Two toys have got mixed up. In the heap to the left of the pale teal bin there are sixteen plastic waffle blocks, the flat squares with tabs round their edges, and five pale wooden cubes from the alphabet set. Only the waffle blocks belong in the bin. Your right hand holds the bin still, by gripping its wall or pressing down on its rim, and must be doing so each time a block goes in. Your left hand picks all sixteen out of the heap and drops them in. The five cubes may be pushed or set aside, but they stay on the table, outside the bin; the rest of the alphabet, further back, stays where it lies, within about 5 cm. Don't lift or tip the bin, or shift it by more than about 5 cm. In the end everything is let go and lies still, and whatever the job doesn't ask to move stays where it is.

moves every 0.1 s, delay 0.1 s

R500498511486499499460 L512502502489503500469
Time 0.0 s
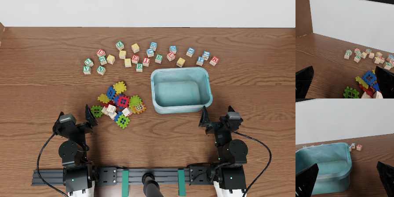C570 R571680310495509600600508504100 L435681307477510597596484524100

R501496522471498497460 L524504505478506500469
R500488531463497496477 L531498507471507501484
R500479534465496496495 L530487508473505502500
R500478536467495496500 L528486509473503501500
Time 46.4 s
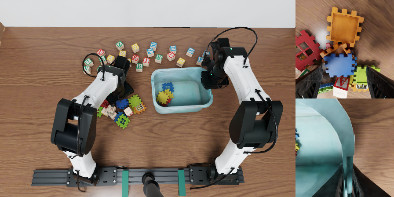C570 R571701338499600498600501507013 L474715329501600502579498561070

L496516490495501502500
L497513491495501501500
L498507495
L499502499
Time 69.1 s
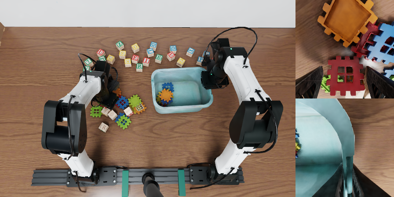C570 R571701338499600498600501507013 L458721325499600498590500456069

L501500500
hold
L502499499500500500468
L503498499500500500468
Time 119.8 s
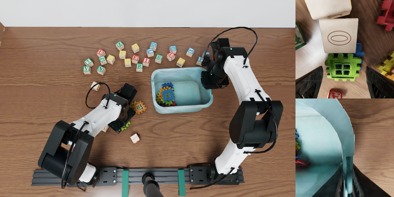C570 R571701338499600498600501507013 L477721303500600498562501578069

hold
hold
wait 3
L500501500500500500468
L500502499500500500468
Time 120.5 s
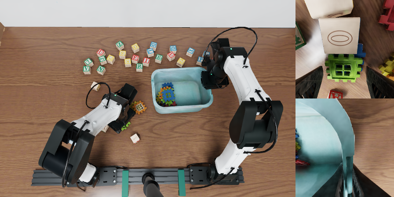C570 R571701338499600498600501507013 L477722303500600498562502578061

L500501499500500500484
L500500499500500500489
L500482499500500500489
L500463500500500500489
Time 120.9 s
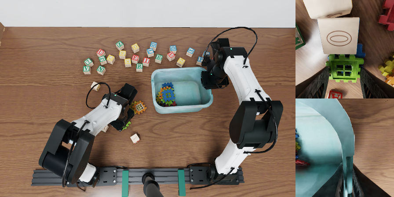C570 R571701338499600498600501507013 L477722303500600497562502578049

L511438508505506498490
L524419522512511494490
L537416529517522491490
L547421529519533491490
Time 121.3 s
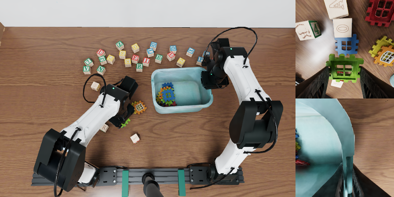C570 R571701338499600498600501507013 L479705304500600498565502576049

L557433530520539491490
L563442530520542492490
L569466532518541494490
L574486532516540496490
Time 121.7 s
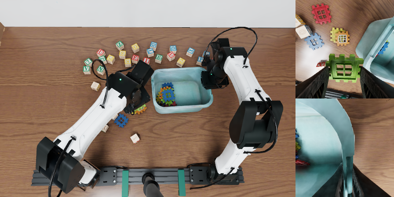C570 R571701338499600498600501507013 L498684316513598517586480546049

L573503531510529498490
L569509529506518499490
L557509524504509499490
L547507519503505499490
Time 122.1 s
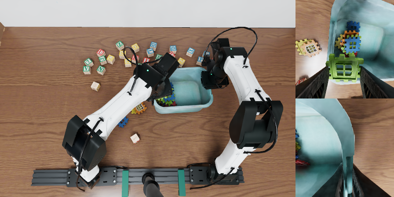C570 R571701338499600498600501507013 L520688327520596520595476520049

L529498511503503498490
L517493505503502498490
L509490501503501498490
L509489501503501498490
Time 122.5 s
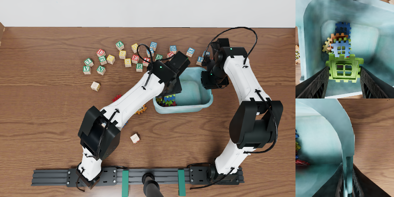C570 R571701338499600498600501507013 L527691330520596520596476518049

L508490501503501498490
L508490501503501498490
L507492500
L504494500
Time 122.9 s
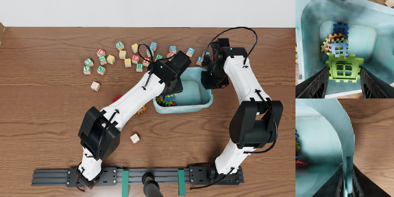C570 R571701338499600498600501507013 L528689330522595521595475517049

L502497501
L500498501
hold
hold
hold
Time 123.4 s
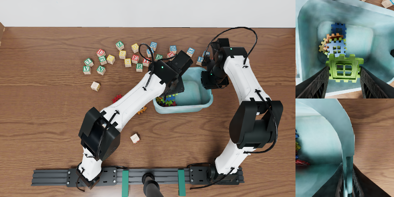C570 R571701338499600498600501507013 L529689330522595522595474516049

hold
L491496496500500500521
L483493492500500500521
L464487482497495501513
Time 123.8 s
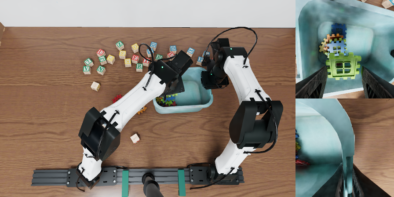C570 R571701338499600498600501507013 L529689330522595522595474516062

L448481474495491502500
L433482469492484504500
L425488467490479504500
L422506475489476505500
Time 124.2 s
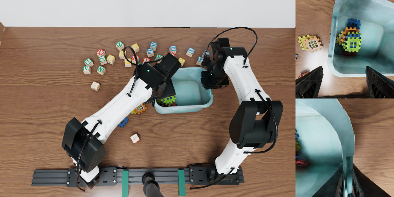C570 R571701338499600498600501507013 L514683322517597519594478526069

L422520485488475506500
L428536503486475507500
L434545516485476507500
L443549522485479506500
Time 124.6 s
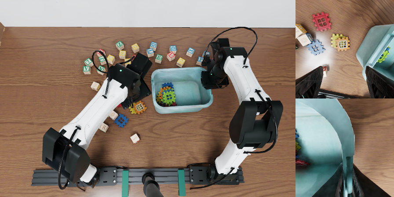C570 R571701338499600498600501507013 L491687321508599512584487552069

L449553522485480506500
L460545517488486504500
L467534513492491503500
L480519507496496501500
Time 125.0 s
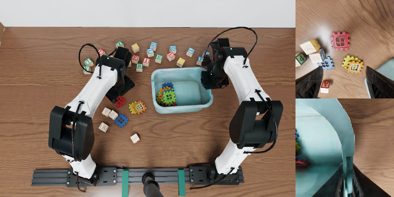C570 R571701338499600498600501507013 L475701329501600500572499569069

L488510502
L494506499
L495505498
L495505498
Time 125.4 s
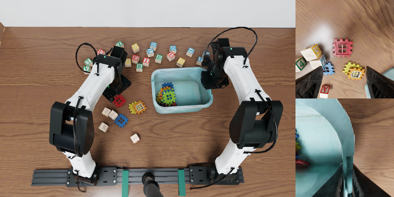C570 R571701338499600498600501507013 L473704331501600499570500571069

L495505498
L495505498
L497505497
L499504497
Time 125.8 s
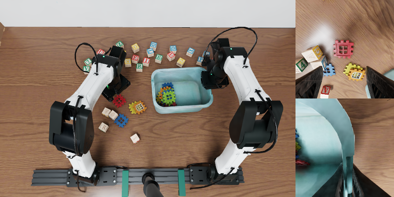C570 R571701338499600498600501507013 L472704331500600499570501571069

L500503497
L500503496
L500503497
L500502498
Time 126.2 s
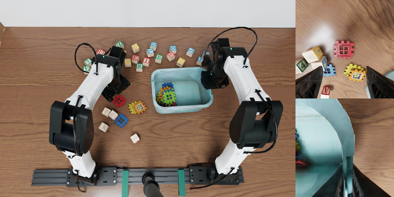C570 R571701338499600498600501507013 L471705330500600498570501571069

hold
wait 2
L501515500
L502530501
L501537498
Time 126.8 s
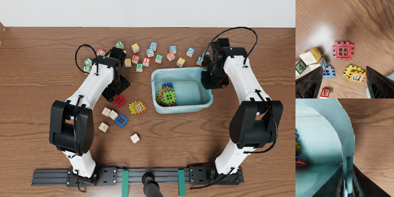C570 R571701338499600498600501507013 L471707331501600499570500571069

L500537496
L500528496
L501521497
L501514498
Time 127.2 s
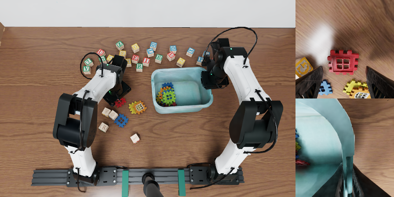C570 R571701338499600498600501507013 L471720330500600498570501571069

L501510499
L501506499
L501504499
L501502500
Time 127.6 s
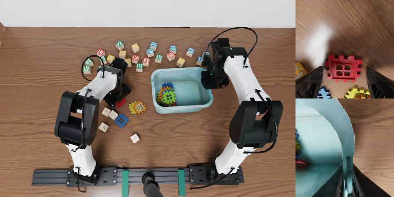C570 R571701338499600498600501507013 L471723330500600498570502571069

hold
hold
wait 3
L501502499500501500468
L500502499500501500468
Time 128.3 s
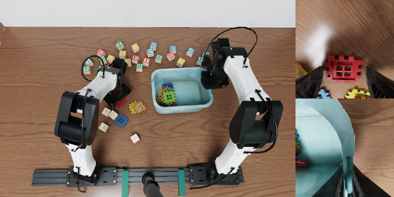C570 R571701338499600498600501507013 L471723330500600498570501571061

L499501498499501501485
L499501497499500501489
L500482498500503501489
L500464498501505500489
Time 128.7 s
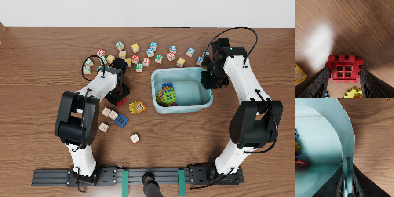C570 R571701338499600498600501507013 L472723330501600498571501571049

L510438503508517498490
L522415514519528494490
L540404519525537492490
L553407516525542492490
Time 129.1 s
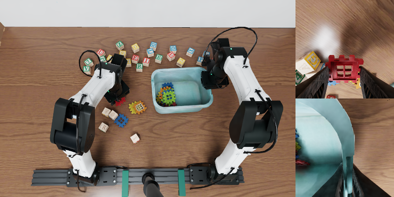C570 R571701338499600498600501507013 L473709329502600501580498559049

L564421511523544493490
L569431508521544493490
L577450506520542494490
L584465505519540493490
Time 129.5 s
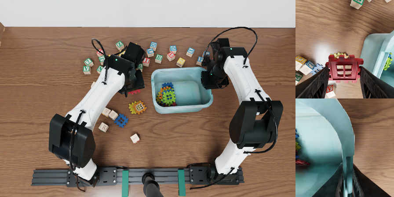C570 R571701338499600498600501507013 L493688334513597519597483517049

L582488504513527496490
L578504504507515498490
L562509504503506499490
L549505506503501498490
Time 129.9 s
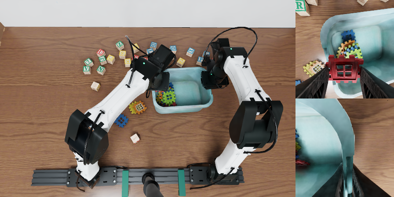C570 R571701338499600498600501507013 L520688334523594523597479486049

L528494507504498498490
L515487508505497497490
L507484506505497497490
L506484506505498498490
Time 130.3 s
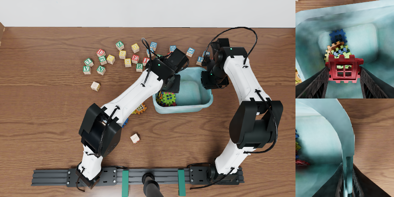C570 R571701338499600498600501507013 L528692335523595522597480485049

L506484505505498498490
L506484504505499498490
L505488502504499498490
L503491501
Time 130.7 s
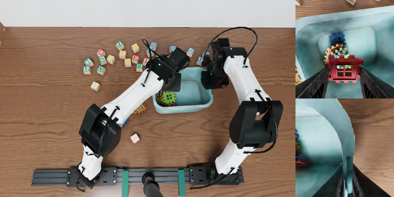C570 R571701338499600498600501507013 L529691336524594525597479486049

L502492501
L500492501
L501492500
L501493500
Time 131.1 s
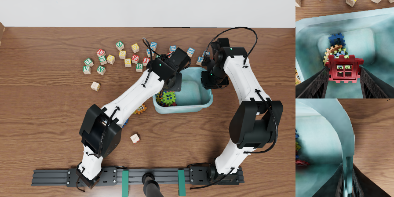C570 R571701338499600498600501507013 L529690336524594526597479487049

L500494500
L500494500
L500496500
hold
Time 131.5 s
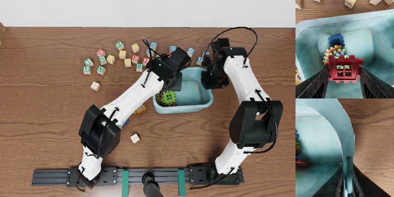C570 R571701338499600498600501507013 L529689336524593527597479486049

hold
hold
hold
L490497499499500500521
L479493498499500500521
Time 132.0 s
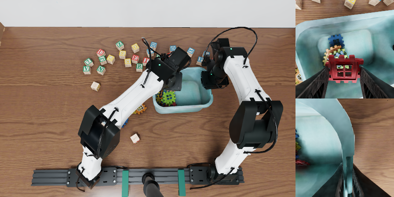C570 R571701338499600498600501507013 L529688336525593527597478486052

L457488496504510501514
L437488494508520502500
L422497493512530503500
L419505490514538504500
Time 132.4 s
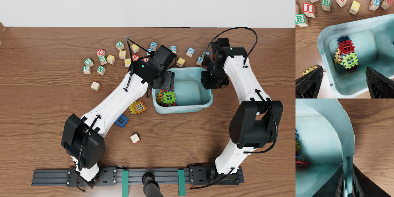C570 R571701338499600498600501507013 L516681336529590534595478477069

L429529474515544505500
L442548461515547505500
L462562448514548506500
L475564445513546505500
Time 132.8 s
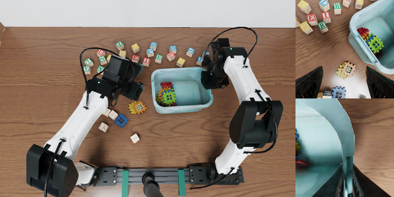C570 R571701338499600498600501507013 L491686331538583540582489444069

L486555451509537503500
L489545458505528501500
L495529473502518500500
L499518482499511499500
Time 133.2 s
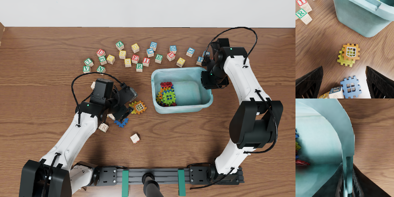C570 R571701338499600498600501507013 L485701318547580536560501420069

L501511489498507498500
L500511490497504498500
L499512490496503499500
L499512490496502499500
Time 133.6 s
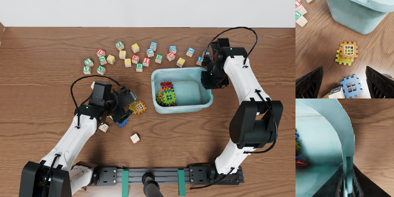C570 R571701338499600498600501507013 L485702317550579535555503416069

L499510492496501499500
L500507495497501499500
L500504497
L500504498
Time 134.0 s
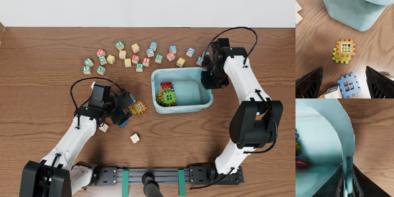C570 R571701338499600498600501507013 L485703315551580533553500415069

L500504499
L499503500
hold
hold
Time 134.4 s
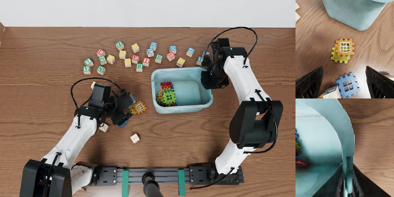C570 R571701338499600498600501507013 L485704315551580531553499415069

hold
hold
L496500500494486501483
L491499499489473501483
L486499499484461501491
